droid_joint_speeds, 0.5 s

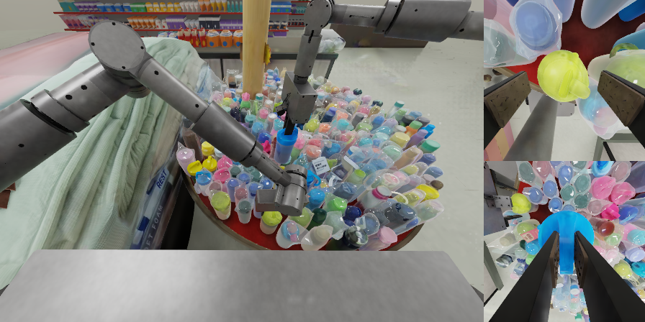R joints 6 54 18 -84 104 91 -29, 534 -158 398, 0 -1 -100, 100 6 0, 13. L joints -33 109 15 -79 -111 52 -111, 345 -120 162, 14 0 -99, 3 -100 0, 78. Torso joints 255. Base. Head 0 49. Camera 83 -1 751, 66 0 -75, 0 -100 0

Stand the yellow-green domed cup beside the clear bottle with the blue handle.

[0.00, 0.00, 0.00, 0.00, 0.00, 0.00, 0.00, 0.91, 0.06, 0.07, 0.06, 0.06, 0.03, -0.05, -0.01, 0.00, 0.000, 0.000, 0.000, 0.000, 0.00, 0.00]
